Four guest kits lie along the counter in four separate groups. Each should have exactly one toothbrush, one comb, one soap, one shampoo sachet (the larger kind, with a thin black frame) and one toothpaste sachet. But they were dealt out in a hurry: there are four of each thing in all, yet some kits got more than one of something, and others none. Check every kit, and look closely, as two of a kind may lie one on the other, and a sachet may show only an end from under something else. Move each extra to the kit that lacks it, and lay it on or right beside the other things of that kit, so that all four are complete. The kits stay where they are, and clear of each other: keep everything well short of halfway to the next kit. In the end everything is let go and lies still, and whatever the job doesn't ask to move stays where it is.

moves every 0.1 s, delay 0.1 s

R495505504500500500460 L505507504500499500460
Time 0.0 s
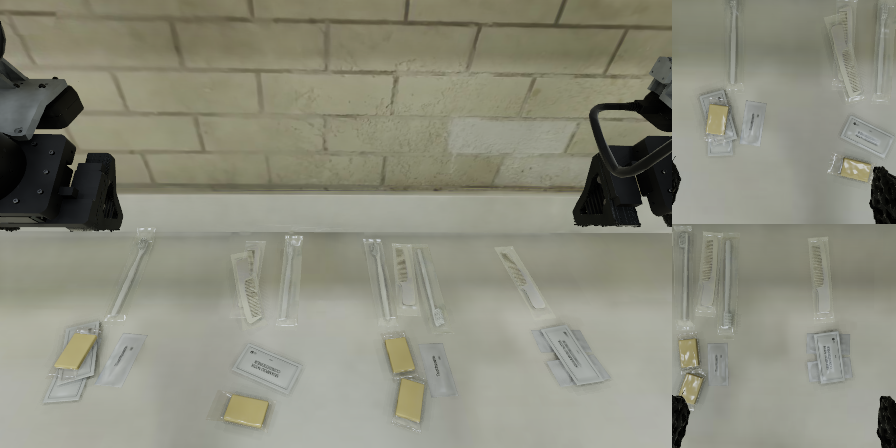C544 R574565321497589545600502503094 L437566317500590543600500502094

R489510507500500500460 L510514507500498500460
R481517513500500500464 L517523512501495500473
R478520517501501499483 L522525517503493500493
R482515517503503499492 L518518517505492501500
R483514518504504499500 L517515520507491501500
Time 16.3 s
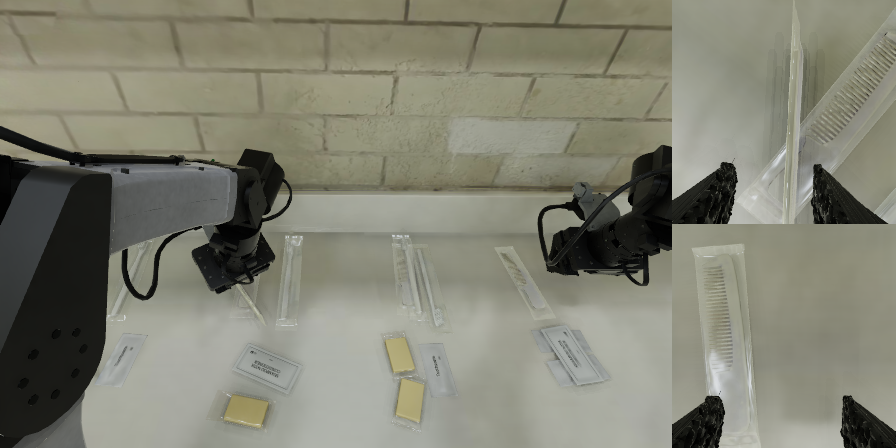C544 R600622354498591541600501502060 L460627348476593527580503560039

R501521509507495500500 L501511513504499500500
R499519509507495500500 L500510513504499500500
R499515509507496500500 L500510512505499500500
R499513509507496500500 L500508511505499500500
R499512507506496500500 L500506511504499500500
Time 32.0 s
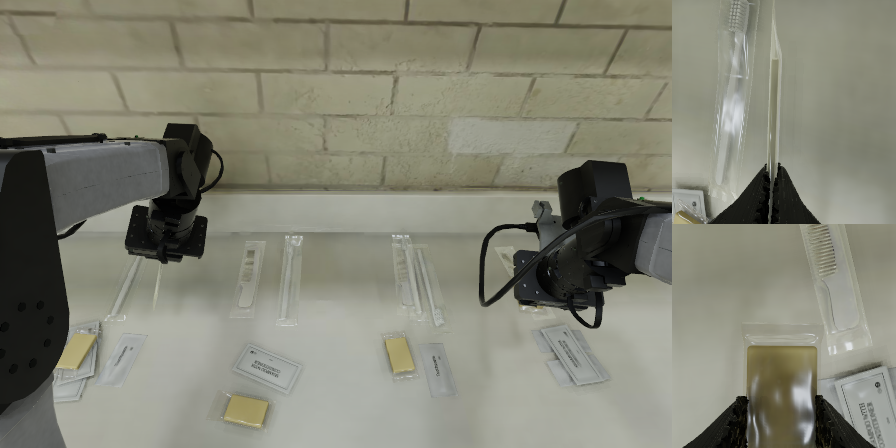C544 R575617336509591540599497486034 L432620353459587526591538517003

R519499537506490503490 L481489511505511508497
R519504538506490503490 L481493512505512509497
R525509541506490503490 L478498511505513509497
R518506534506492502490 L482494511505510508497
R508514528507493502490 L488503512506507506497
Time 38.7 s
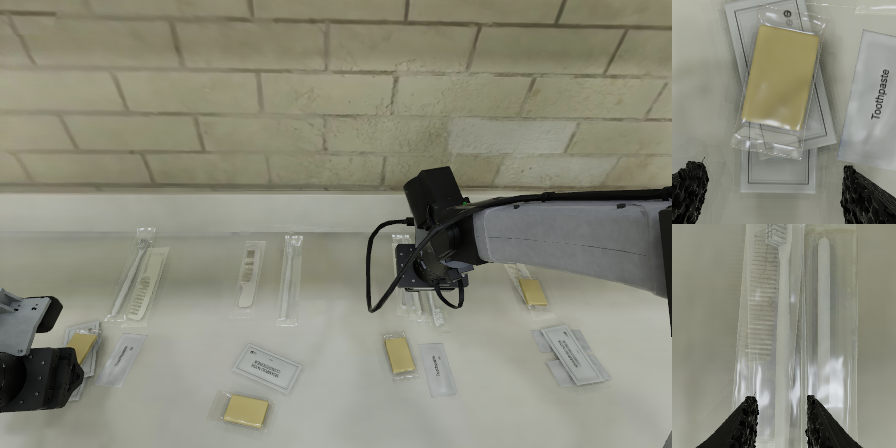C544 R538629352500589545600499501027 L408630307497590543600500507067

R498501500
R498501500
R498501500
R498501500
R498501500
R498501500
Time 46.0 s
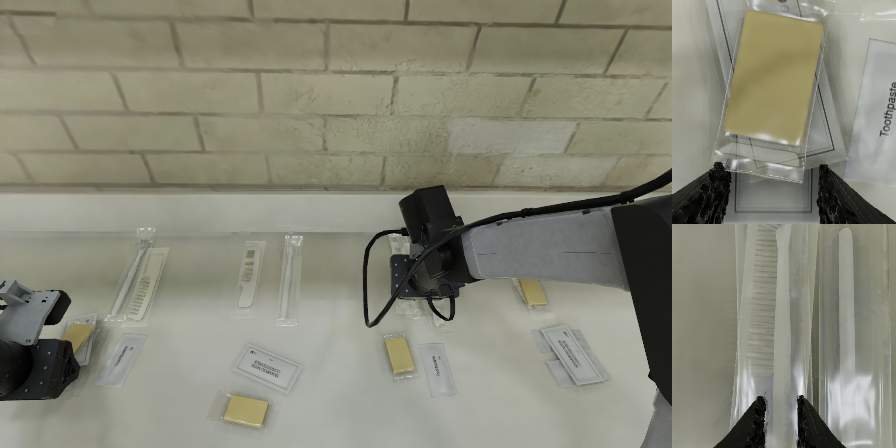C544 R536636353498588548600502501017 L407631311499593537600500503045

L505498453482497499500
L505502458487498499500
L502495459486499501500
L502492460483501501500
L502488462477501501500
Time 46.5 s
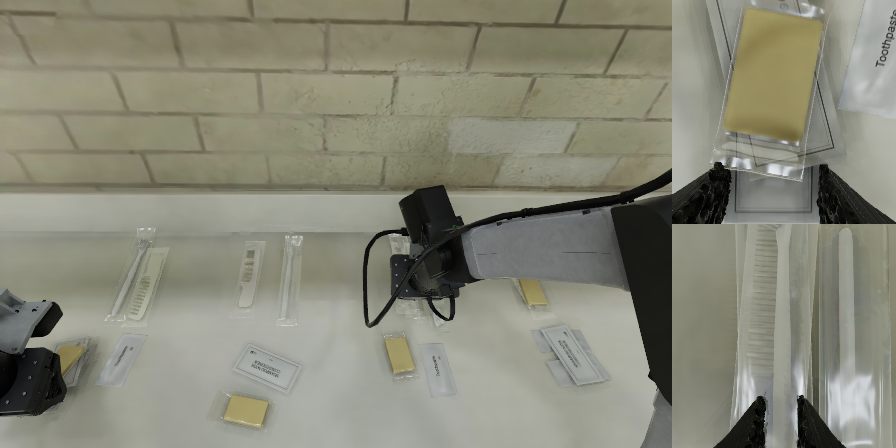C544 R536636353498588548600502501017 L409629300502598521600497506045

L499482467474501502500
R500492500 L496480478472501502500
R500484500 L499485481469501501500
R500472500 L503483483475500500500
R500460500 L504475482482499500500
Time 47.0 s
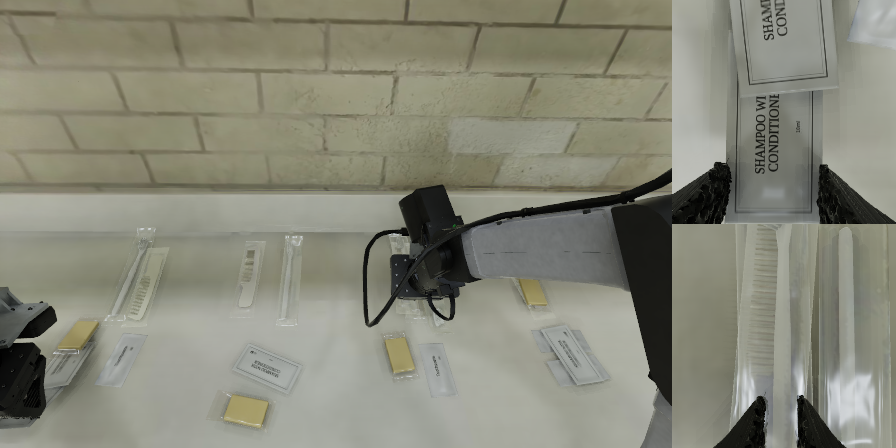C544 R536635353499588547600501501017 L408624294503600495600498504045

R500452501 L502465482489498501500
R500448501 L502460485491498501500
R501459499 L503470487493499501500
R501472497 L503481487494499501500
R502482496 L504490487494499501500
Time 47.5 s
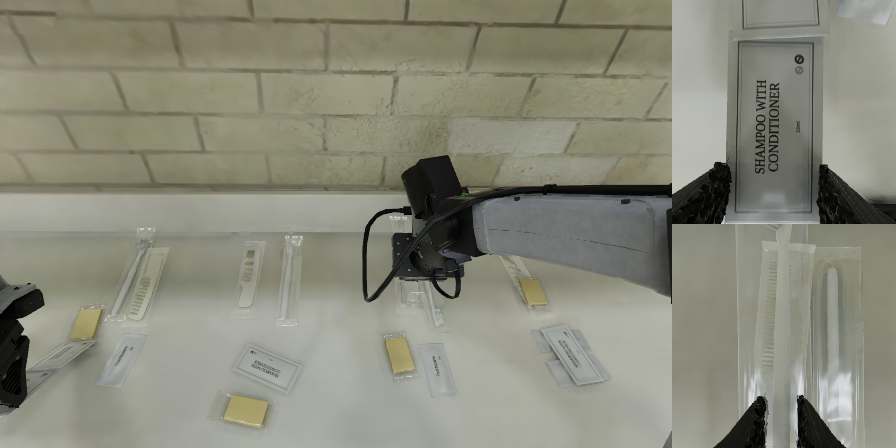C544 R536625354498588548600502501017 L408614293504599488600497505045

R502484497 L502492489495499502500
R501482500 L501492491496499503500
R501481501 L500492493497499503500
R501481501503500501490 L500492493497500503500
R500481501503500501490 L500492493497500503500
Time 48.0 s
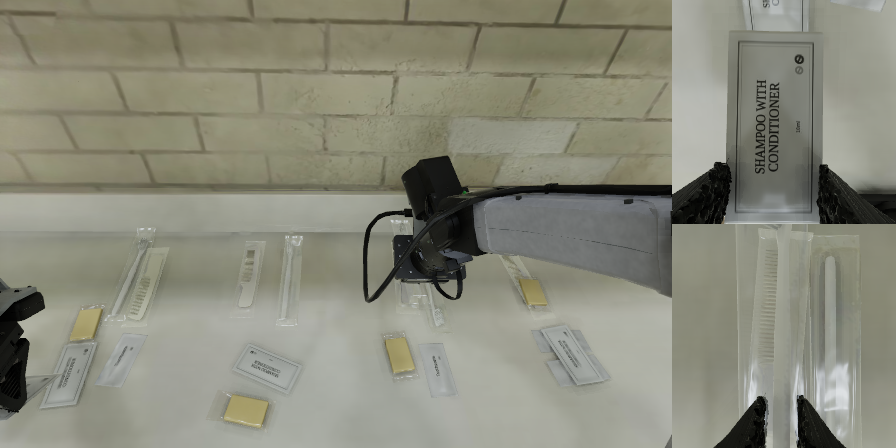C544 R536626353499589545600501501017 L409613292505599486600495505045

R500481502503500501490 L500492493497500503500
R500481502503500501490 L500492493497500503500
R500481502504500501490 L500492493497500503500
R500481502504500501490 L500492493497500503500
R500481502504500501490 L499493495498500503500
R500481502504500501490 L499495497
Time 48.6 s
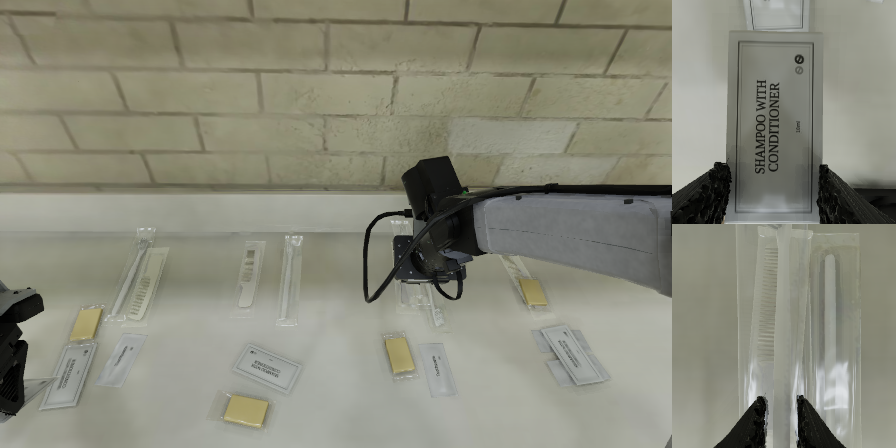C544 R536626353499589545600501501017 L409612291504599484600496505045

R500481502504500501490 L499497499
R500482502503500501490
R500487502
R501494501
hold
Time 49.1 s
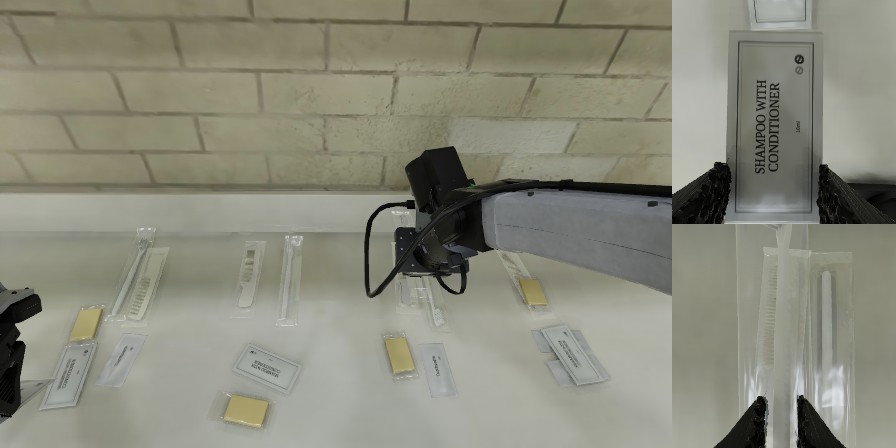C544 R536621353498588548600502501017 L409611290503599483600498505045

hold
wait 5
R499498501
R501489501 L508501503
R502480501 L516501507502500500500
R515475501 L529502511504501500500
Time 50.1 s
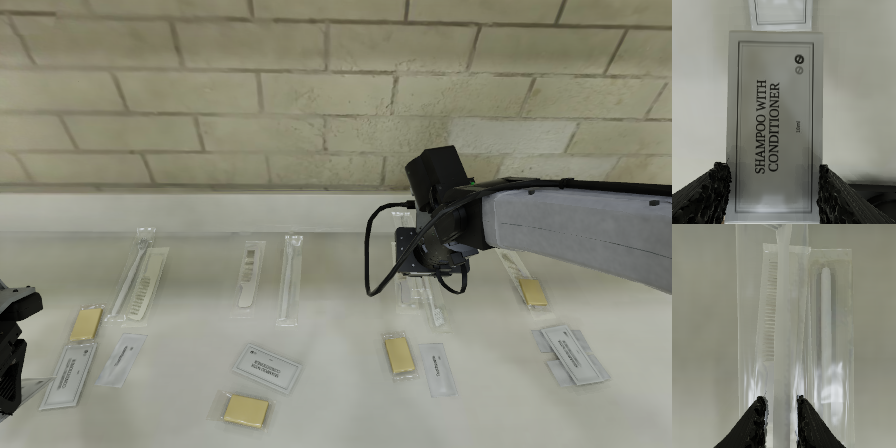C544 R536621353498588547600502501017 L409611290503599483600498505045

R529475500500499499490 L537504513506500499500
R531485498 L533507509505499498500
R534496496497498498490 L533510512505498497500
R534504495497496499490 L535511515506497497500
R539507495497495499490 L541512519508498497500
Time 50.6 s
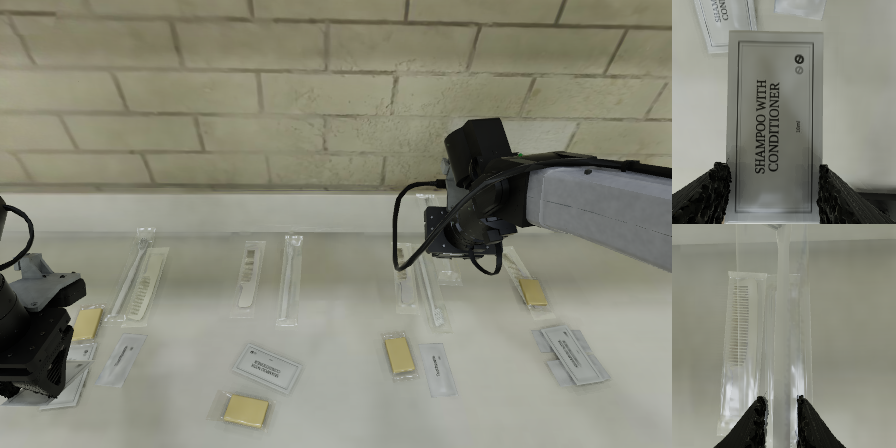C544 R546612354499587549600502499017 L421609295498599487600502500045

R533507495498496499490 L532510517508497497500
R531510493497495499490 L531510519509497497500
R531513492496495500490 L534510521509497496500
R537514492496494500490 L541511523510498496500
R532515491496496500490 L533510520508497496500
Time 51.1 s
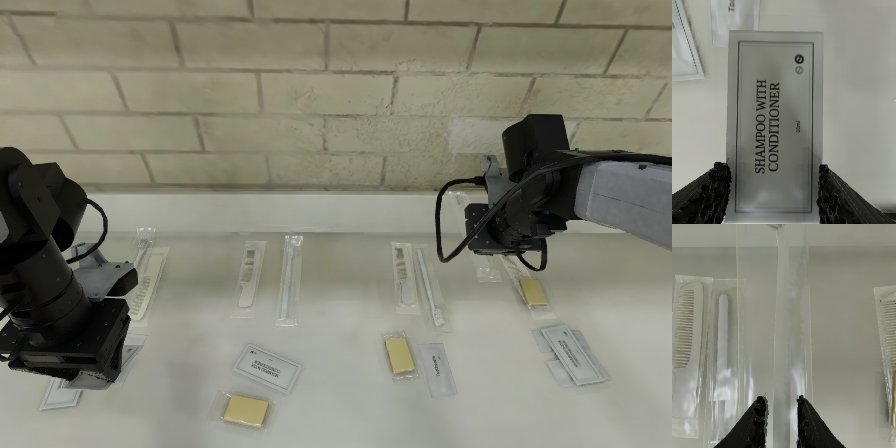C544 R562611355499587549600501500017 L435610300497600494600502497045

R530515492496495500490 L532510520509496496500
R529517492496494500490 L535510522509496496500
R535518492496494500490 L542511524510498496500
R530518493495495500490 L533510521508498496500
R529519495495495501490 L533511521508497496500
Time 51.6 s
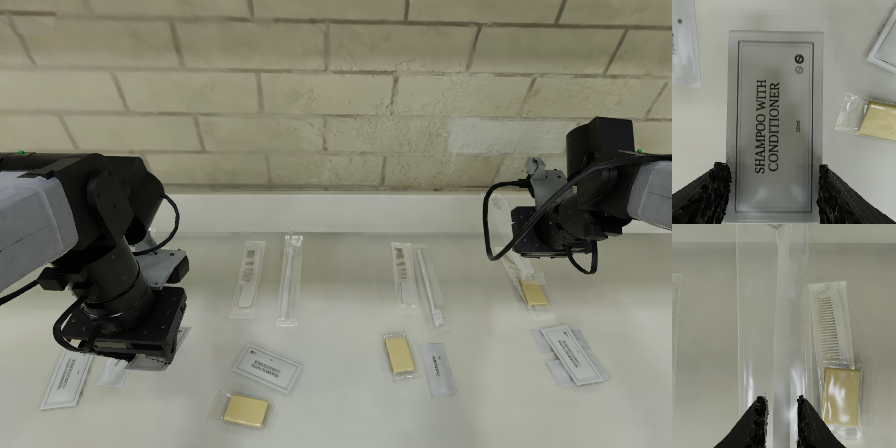C544 R578611354500587549600500501017 L448611306497600502600503495045

R530520497495494501490 L535511522508497496500
R536520499495494502490 L542512525509498496500
R531519499495495502490 L532512522507498497500
R526525499495495502490 L532513525507497497500
R524532499495494502490 L535512527508497497500
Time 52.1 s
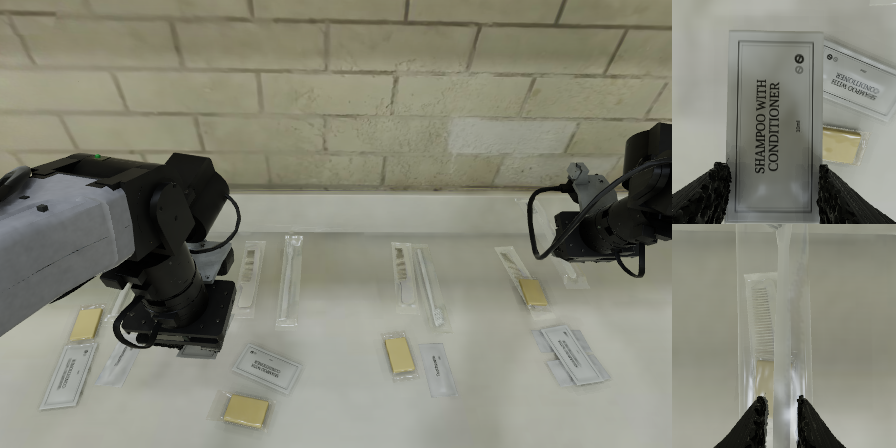C544 R593612353500588548600499502017 L461611310499600509600501494045

R528539499495495502490 L543511531509498498500
R523533500496496502490 L532507530509498498500
R513535502499496502490 L532505533510497498500
R503536507501496501490 L534505533511497498500
R500544508501497501490 L543507535512499498500
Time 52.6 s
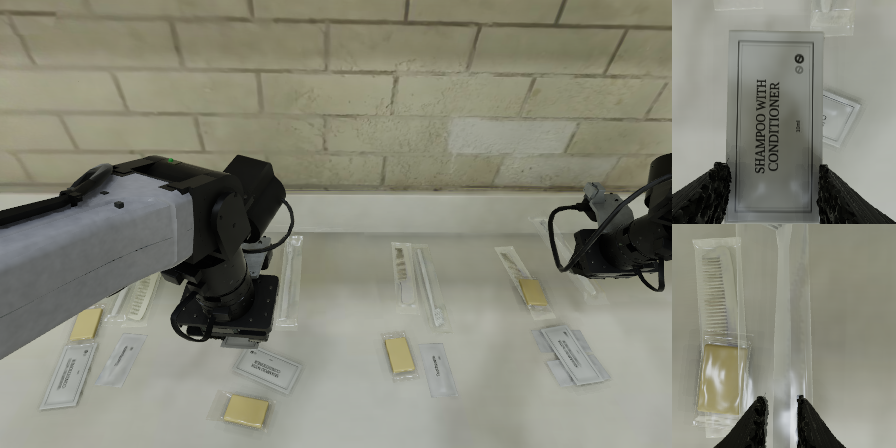C544 R602620352499590544600499504017 L473613315500599514600501493045

R499545504499498502490 L534507530510499498500
R498543502499498502490 L534507531510498498500
R499536503 L536506533511498498500
R498536503 L545507535512499497500
R498534501 L535507530510499497500
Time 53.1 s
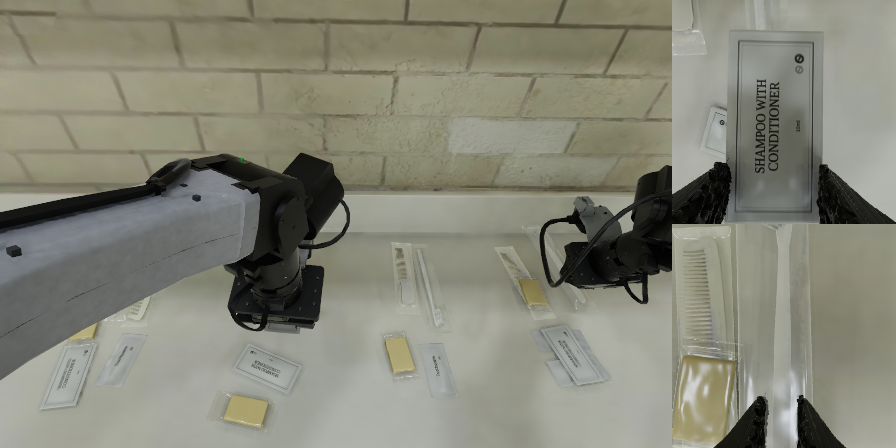C544 R602627353499589545600499505017 L487614322500598521600502491045

R497533500498498502490 L535507530510498497500
R497530500499498502490 L538506532510498497500
R497530500499498502490 L546507534511500497500
R496529498498499503490 L537508529510500497500
R496527498498499503514 L536508528510499497500
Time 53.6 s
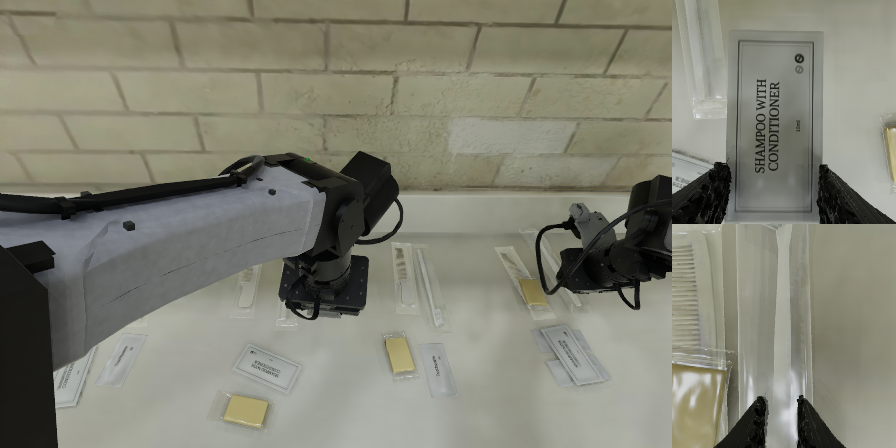C544 R603631354499589546600498506017 L500615328502596528599502489045

R496525497498499503514 L538507530511499498500
R496524497498499503511 L547507534512499497500
R495524496497499503500 L537508529510499497500
R495518496497499503500 L533518527509499497500
R495512496497499503500 L531527527509499498500
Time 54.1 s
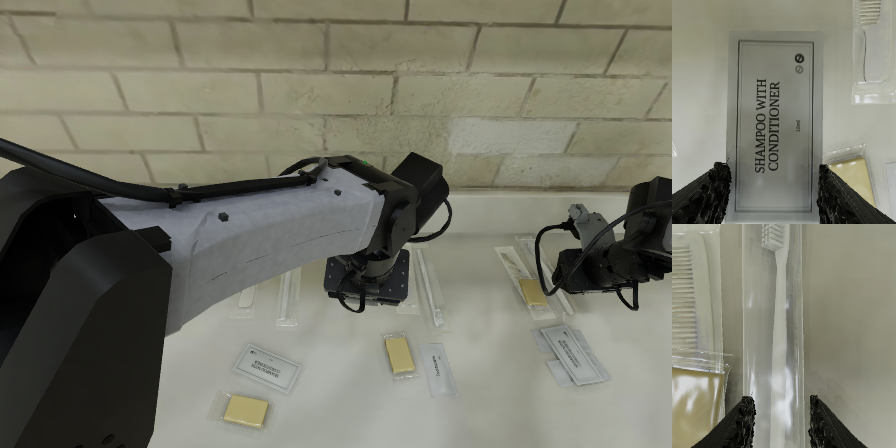C544 R603631354499589546600498506030 L513615334503594535599502487045

R495508496497499503500 L535532528509499497500
R495493496497499503500 L529541523508500497500
R496478497497499503500 L520545520508499496500
R497476498 L513537518507498496500
R495469492 L507536514505498498500
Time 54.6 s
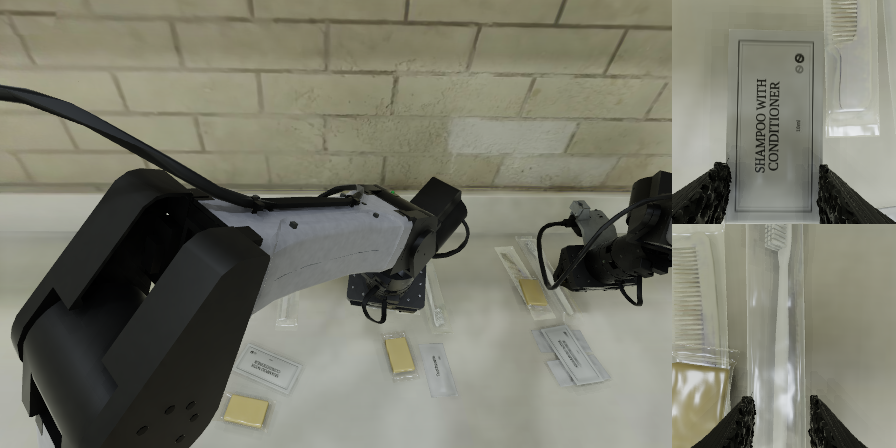C544 R603628354498589545600499506030 L520625338503592539599502487045

R492468484498498502500 L506534512504499498500
R491466481498497503500 L505533511504499498500
R490472472498497502540 L503532509503499499500
R489482462498496503540 L503530509503499499500
R487492453497496503540 L502528508503499500500
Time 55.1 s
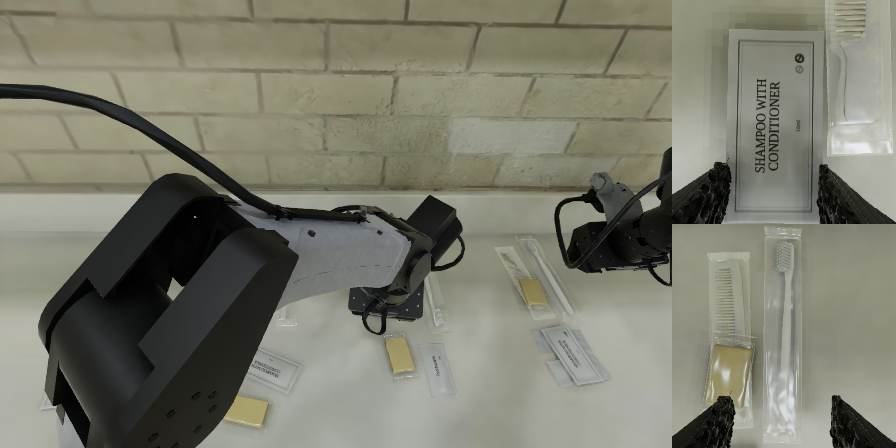C544 R602613350499588547600497508059 L521632340504591541599501487045

R484505447495495504525 L502525508503499500514
R482512448495495504515 L501523507503499500514
R482515449495494504500 L501521506502499500509
R486514464496495504500 L500521505
R487519467497495504500 L501514505
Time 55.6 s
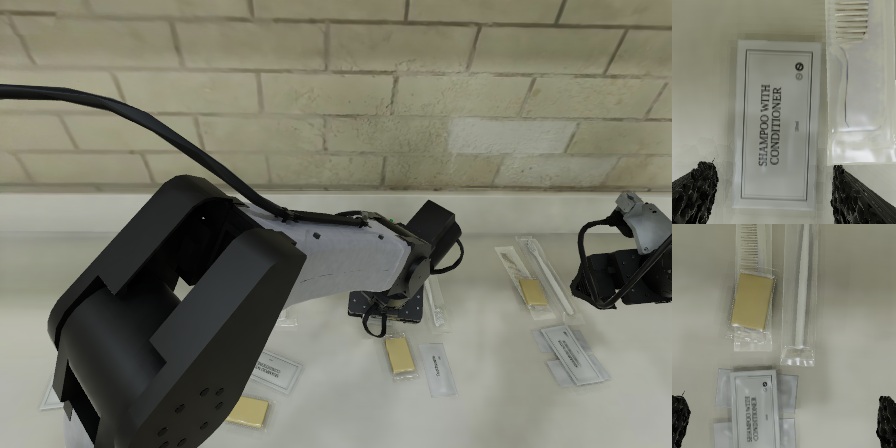C544 R599609332498589546599497511094 L521633340504591542599501487057

R486526466497495504500 L501508505
R485532460497495504500 L501503506
R489537472499496503500 L501489506
R492542485501496502500 L501474506
R496538496502496501500 L502473506
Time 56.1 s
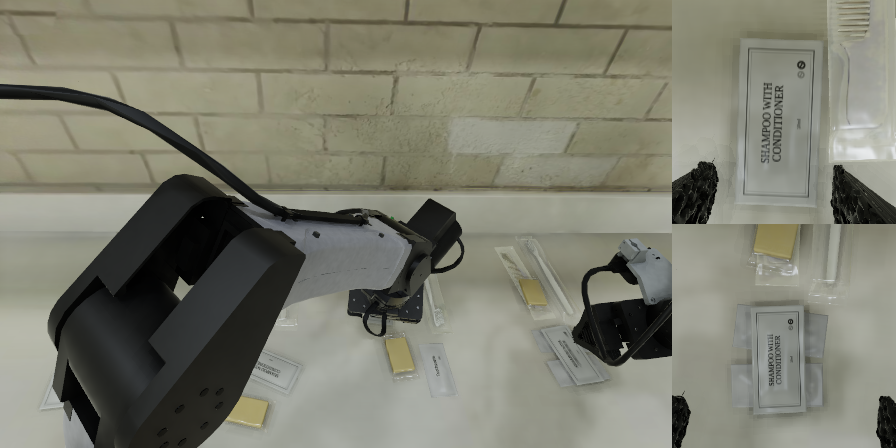C544 R595617318494590542599500513094 L521632340504591541599502488057

R499531502503497500500 L495466505503499499500
R502526506503498500500 L488461503503499499500
R501529505 L484456504503498499500
R499526502 L474462505503498499500
R498520501 L464473506503498499500
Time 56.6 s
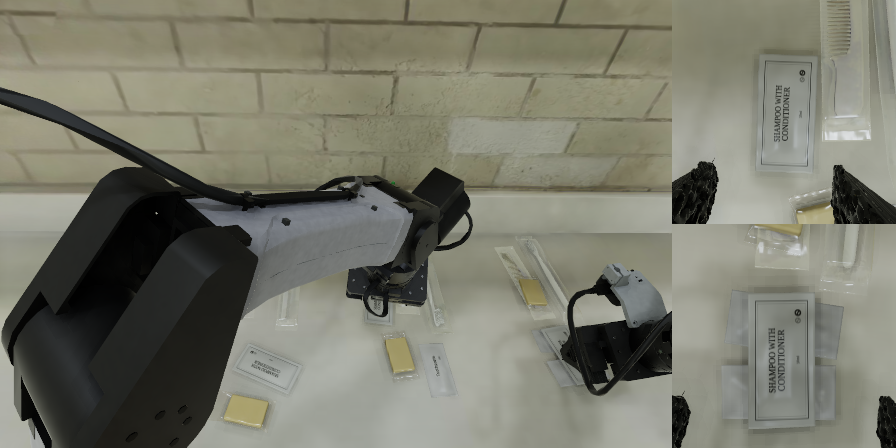C544 R595625317495590544599499515094 L520619339504591542599501488057

R498515501 L453484506502497500500
R497514500 L448497503500498501500
R496515499499499503500 L451504501499499501500
R496515498499499504500 L454507500
R496515498499499504500 L471506502
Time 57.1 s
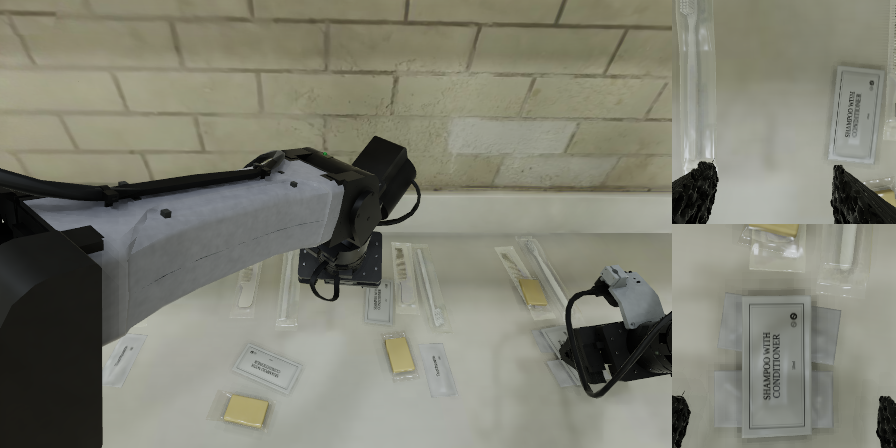C544 R596626318495589545599497515094 L501612339500591542600502495057

R496515498499499504500 L473504503502502498500
R496515498499499504500 L472503505503502497500
R496515497499499503500 L463503505503501497500
R496516497498499503500 L473500509504501497500
R496516497498499503500 L475500510505502496500
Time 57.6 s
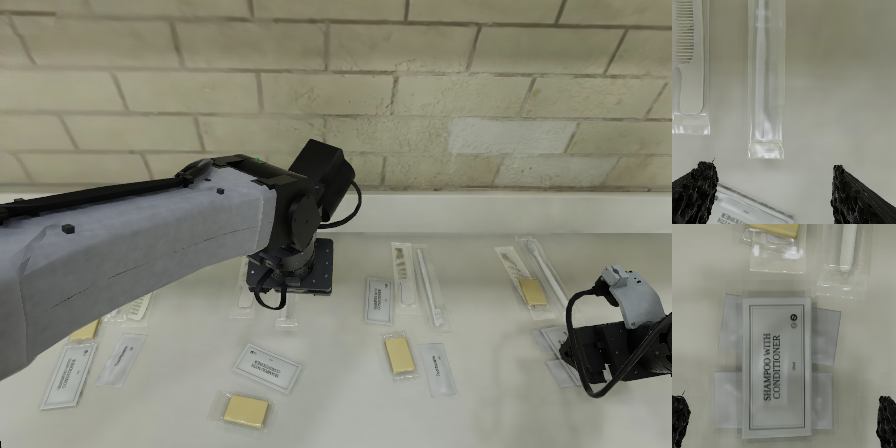C544 R596626318495589545599498515094 L487613336497592539600504498057

R496515497498499503500 L473502509504503496500
R496515497498499503500 L465504506504502497500
R496515497498499503500 L473501510505502497500
R496515497498499503500 L475501510505503497500
R496515497498499503500 L473502510505504497500
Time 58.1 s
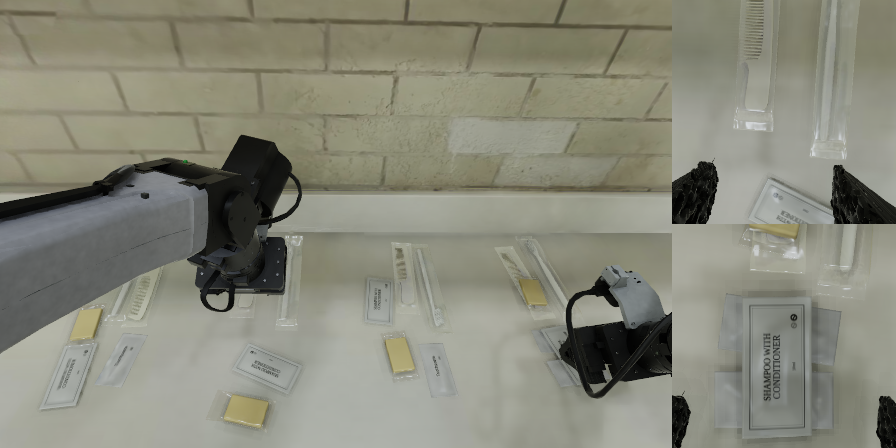C544 R595626318495589545599498516094 L472612335495592539600504503057

R496514497499499503500 L465503508505503497500
R497508499 L473502509505502497500
R499503501 L475501509506503497500
R500500502 L472501509505504497500
L464503508505503497500
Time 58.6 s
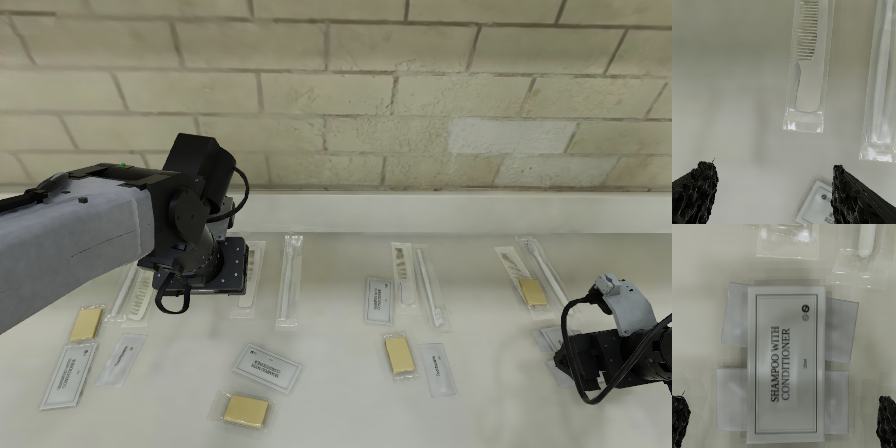C544 R595630317493590544599500516094 L459612334495592539600503505057

L472501509506503498500
L474502508505504498500
L472502509506505498500
L464502509506504498500
L471502509506503498500
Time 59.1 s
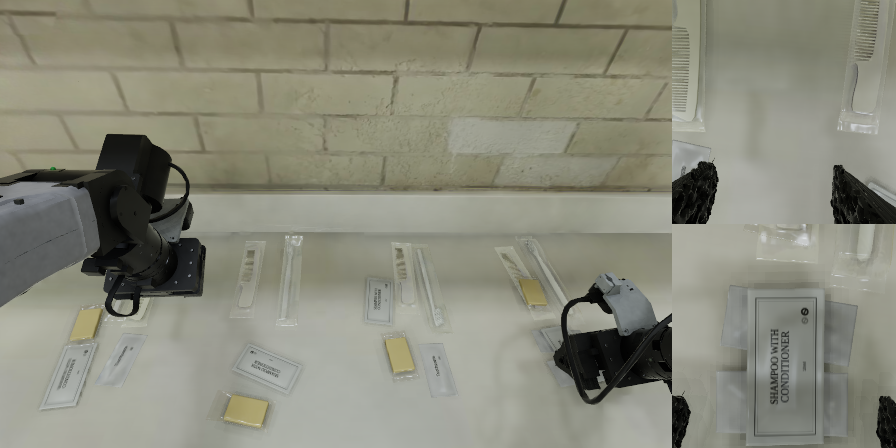C544 R594630318493589544599500516094 L444612333495592538600502509057

L473501509506504499500
L471501510506505499500
L463501510506504499500
L470501511506504499500
L471501513506504499500
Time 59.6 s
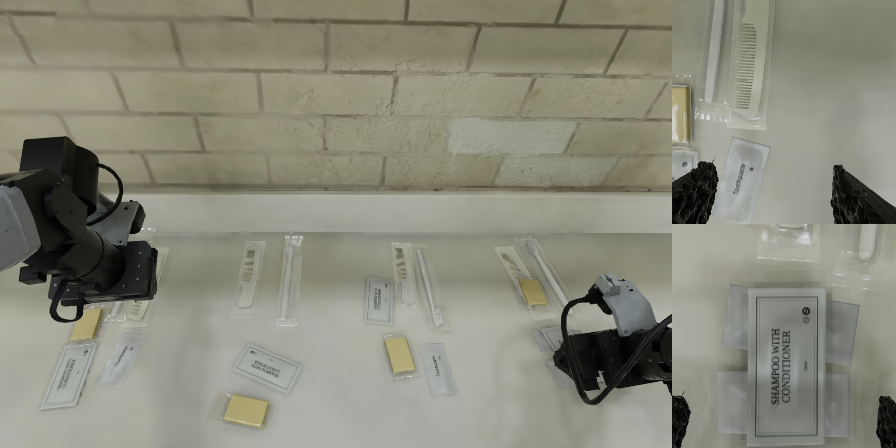C544 R594630318492589544599501516094 L431612331494592538599501512057

L468501514506505499500
L459501515506504499500
L467502515506503499500
L470509514506504499500
L469516514505505499500
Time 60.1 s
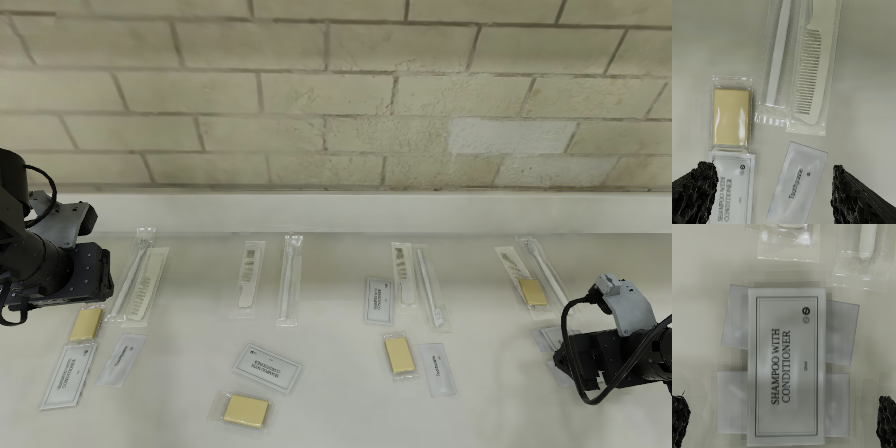C544 R594630318492589544599501516094 L417612329493592538599501516057

L463520515506504499500
L467525516507504500500
L479525519508505501500
L489525520509506502500
L493528515507505501500
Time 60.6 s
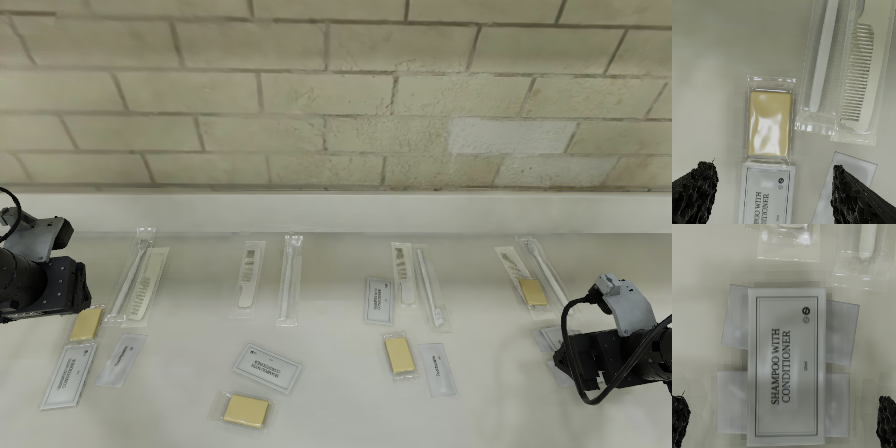C544 R594630318492589544599501516094 L407619329494592538599500516057

L495526512506504500500
L494523512506504500500
L495520512506503500500
L495521510505503500500
L496521509505503499500
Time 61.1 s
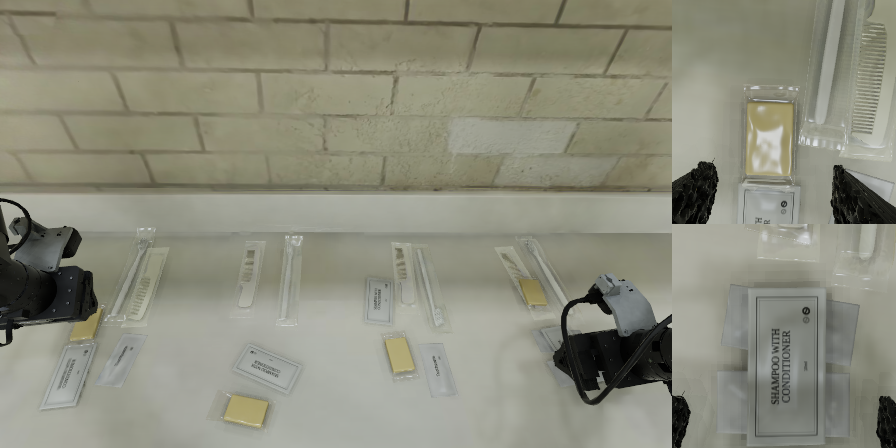C544 R594630318492589544599501516094 L406624330494592539599501515057

L496522508504503499500
L497521508504503499500
L497519507504503499500
L497516506504503499500
L497514506504503499500
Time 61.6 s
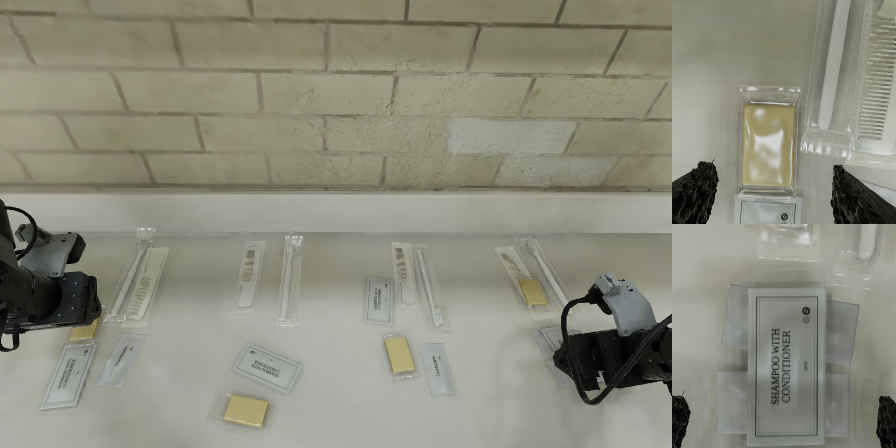C544 R594630318492589544599501516094 L406627331494592539599500515057

L497513506504503499500
L497513506504503499500
L497514506504503499500
L497511506504502500500
L497507507505502500500
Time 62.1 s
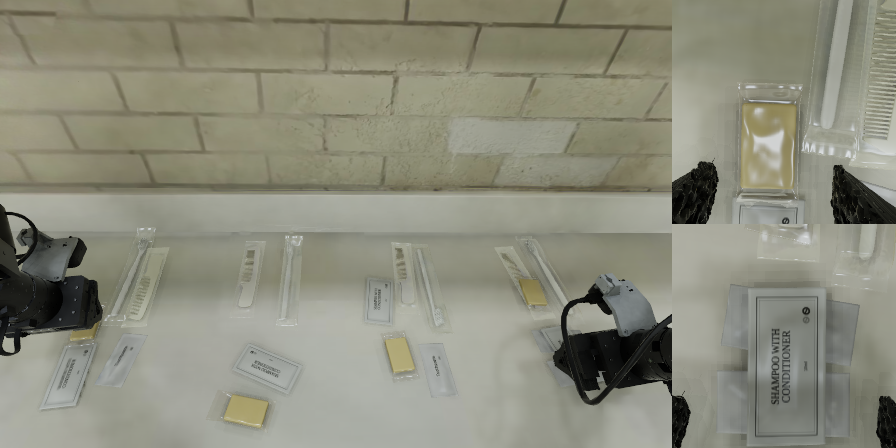C544 R594630318492589544599501516094 L406629331495592539599500514057

L497505507504502500500
L497505507504502500500
L497505507504502500500
L497505507504502500500
L497505507504502500500
L497505507504502500500
L497505507504502500500
L498505505503502500500
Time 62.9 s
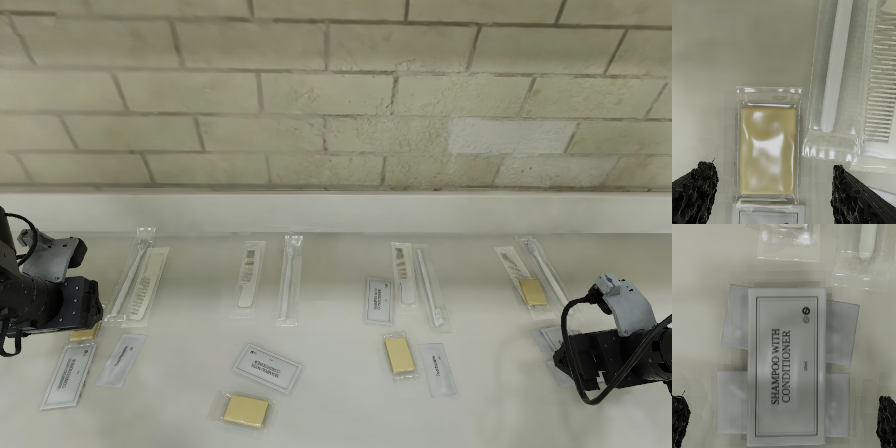C544 R594630318492589544599501516094 L406630331495591541599499514057

L499503504
L499500503
L499500503
L499500502
hold
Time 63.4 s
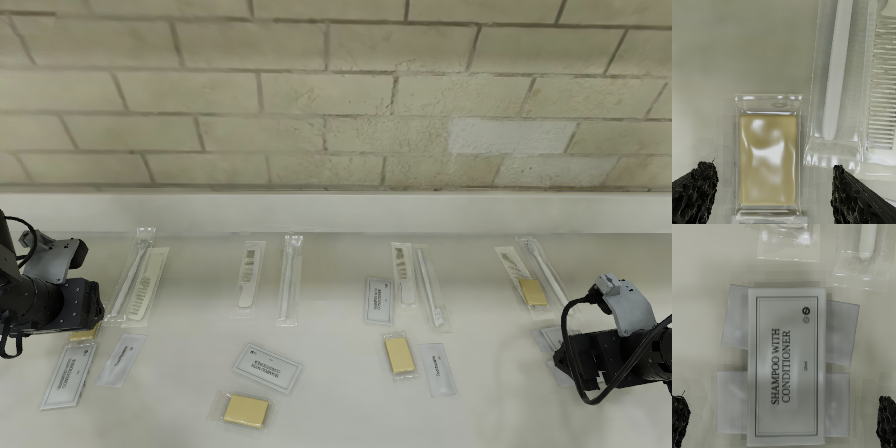C544 R594630318492589544599501516094 L406630332496590542599499512057

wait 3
L499503500
L499506499
L500507498
L501508498
L500508499
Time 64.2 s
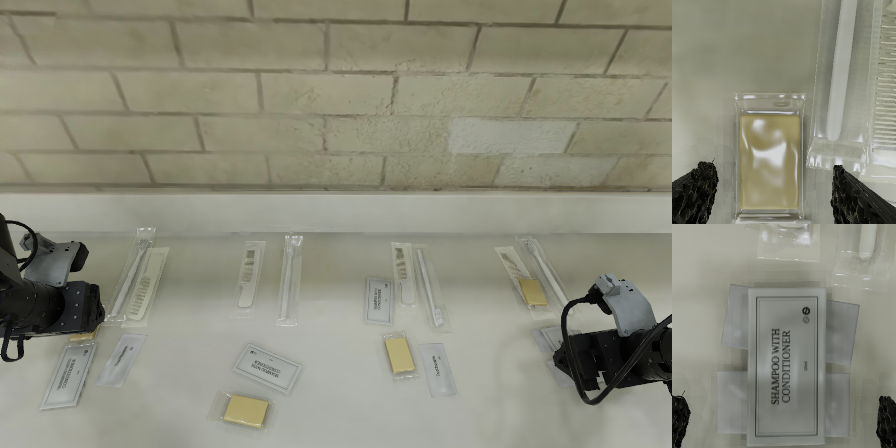C544 R594630318492589544599501516094 L406632332496590543599499512057

L500507499
L500507499
L500507500
L499506501
L499507501
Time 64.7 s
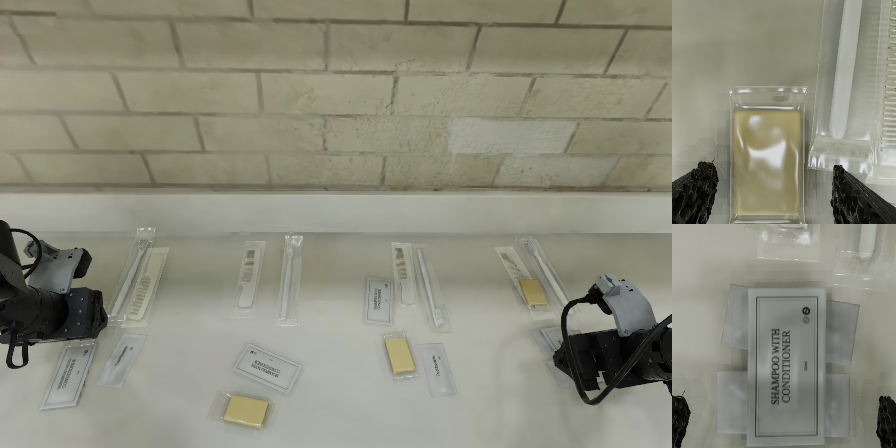C544 R594630318492589544599501516094 L406635331496590543599499512057

L500507501
L500507500
L500508500
L500508500
L501511498
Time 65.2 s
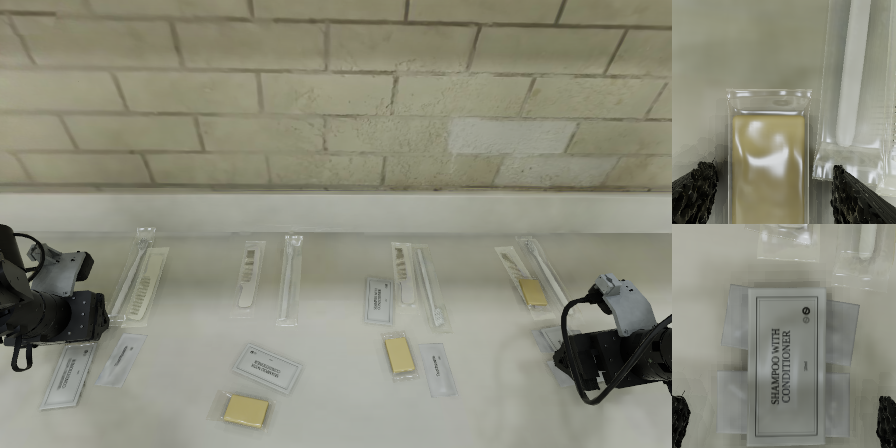C544 R594630318492589544599501516094 L405637332495590544599500512057

L502513496
L503515494498500498500
L500500500500500500500
L500500500500500500500
hold
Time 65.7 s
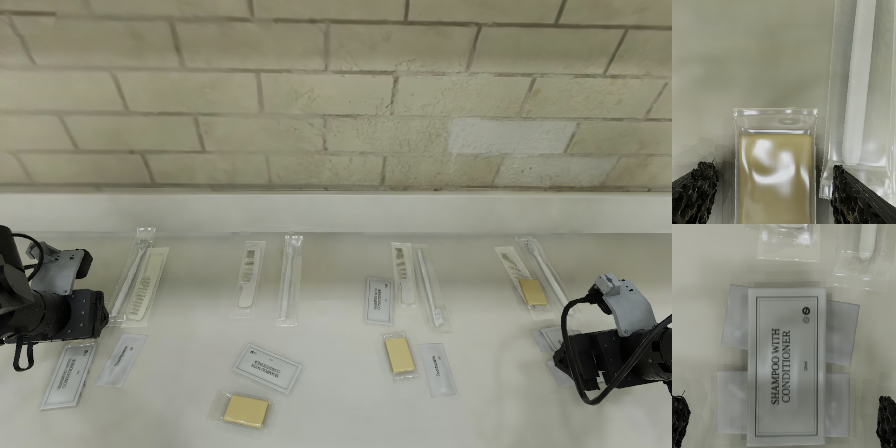C544 R594630318492589544599501516094 L404637334494588547599500511057

hold
R500503498
R500505497500500501500
R500507496
R500507497500499501500
R499507498
R499506499501498501500
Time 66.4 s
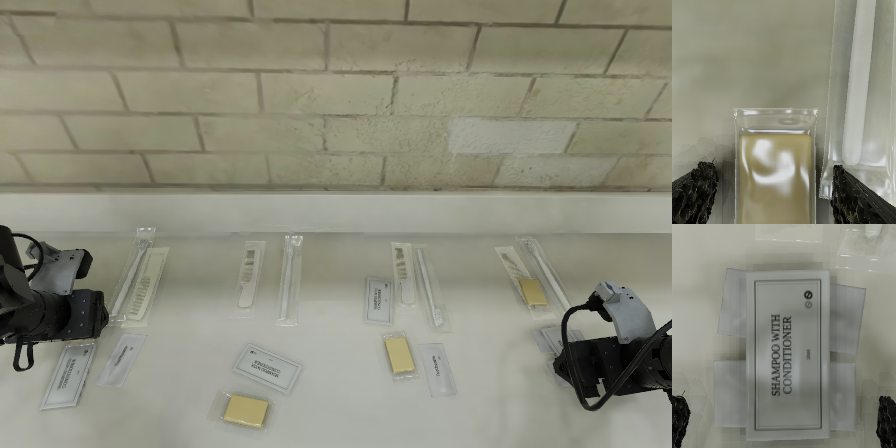C544 R595632316492590543599502516094 L404637334494588547599500511057

R499506500
R499507502
R499506502
R499506503
R500505503
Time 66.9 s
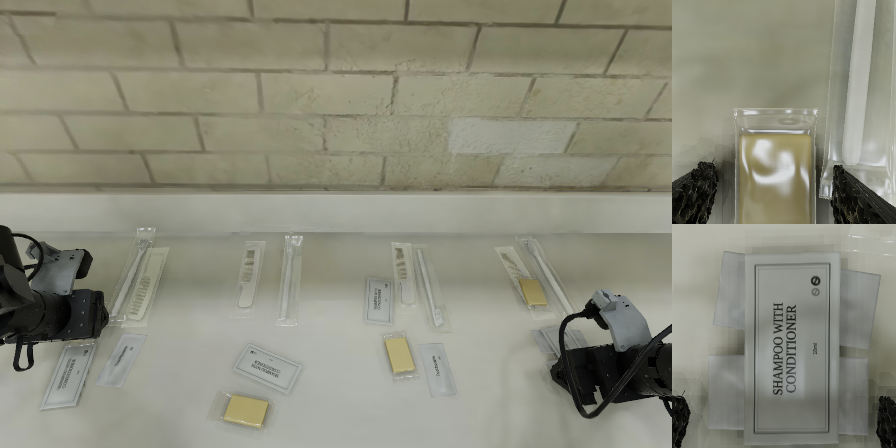C544 R594635315491590542599503516094 L404637334494588547599500511057

R500506503
R499506503
R499508502
R498510500
R500500500500500500500
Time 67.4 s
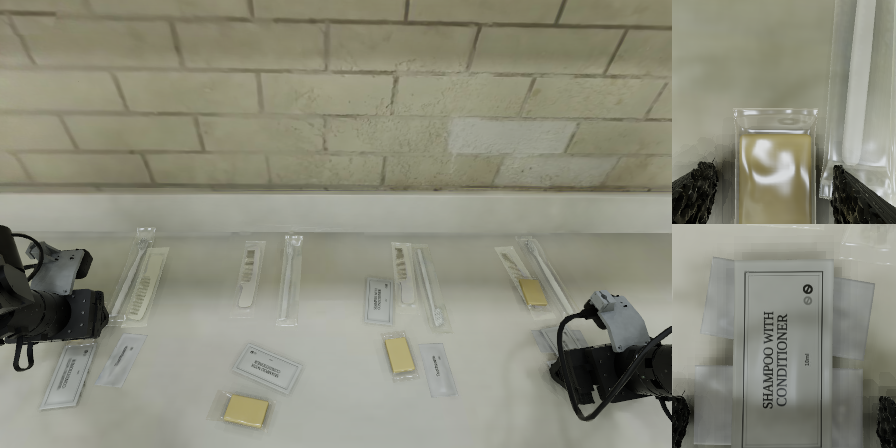C544 R595636316492589545599500517094 L404637334494588547599500511057

R500500500500500500500
hold
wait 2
R500500499499500501500
R500500499499500501481 L500500499499500500464
R500500499499500501481 L500499499500500500464
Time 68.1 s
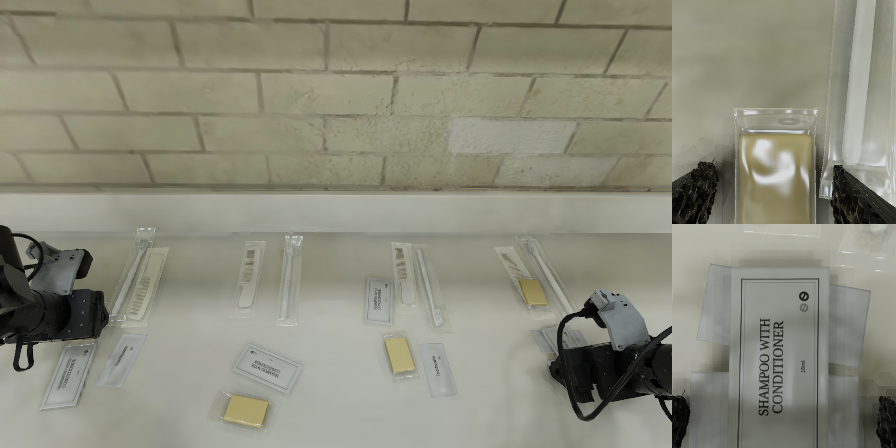C544 R596636317492588546599500517089 L404637334494588547599500511049

R499500499499499501490 L500499499500500500481
R499500499499499501494 L500499500500500500488
R499500499499500501494 L500499500500500500488
R499500499499500501494 L500499500500500500488
R499500499499500501504
R499502500
L500498500
L500498499
R500500500500500500500 L500500500
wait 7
R500499500494500499500
R500497501488500498500
R501495501483500497500
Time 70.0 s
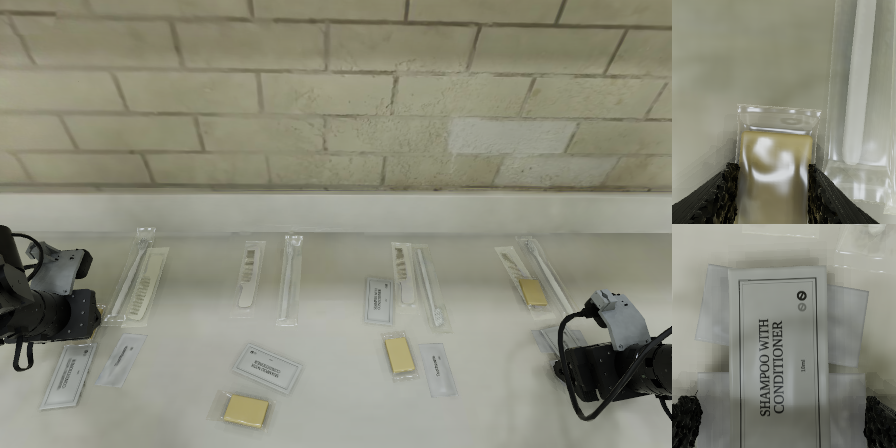C544 R596636317492589545598500518082 L404637334494588547599500511034

R500494499479501497500
R500495495479502497500
R499497492478503497500
R499498488483503498500 L500492500
R499498486488503499500 L500485500
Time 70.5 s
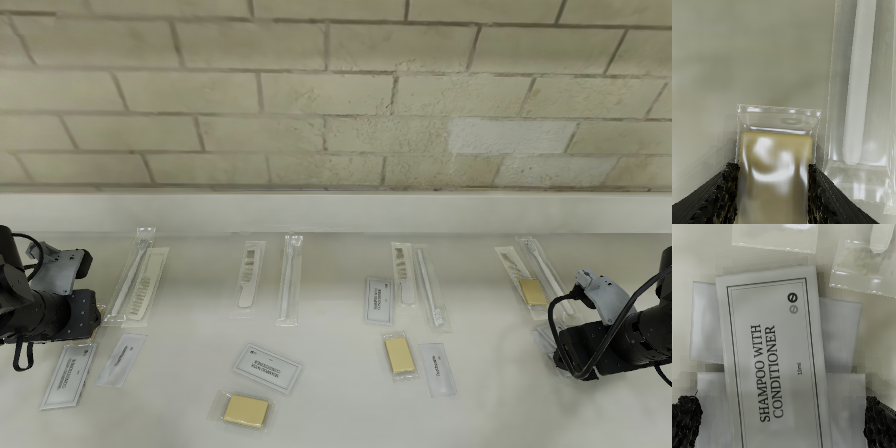C544 R596635320495596527598499520082 L404637334494588547599500511034

R501498481492503499500 L500472496
R502497479495503499500 L500460494
R502496476495502499500 L500461482502500501490
R502496472495501498500 L499466473503499502490
R501495473495500498500 L498477473503500502490
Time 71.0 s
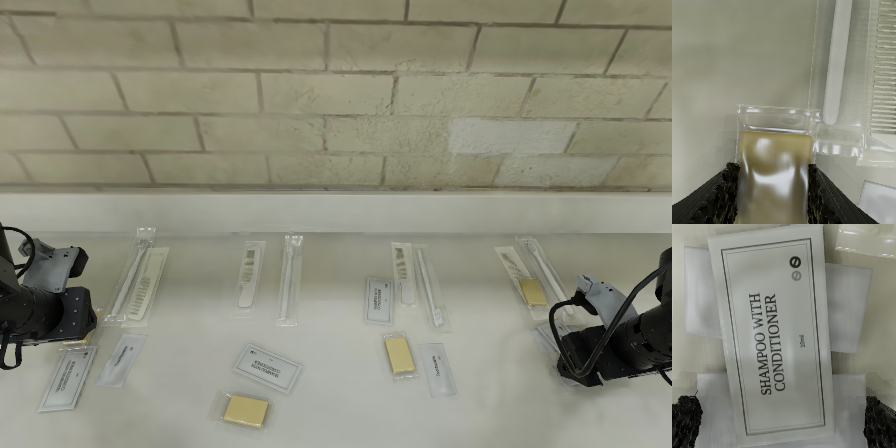C544 R597636316495598521598501518082 L406631329496590543599498512034

R500495470495500498500 L504491468501501501490
R501495468494500498500 L507498468
R501495466494499498500 L506502474502502500490
R500495467494499499500 L504502484504502501490
R499489472495498499500 L502505495505502501490
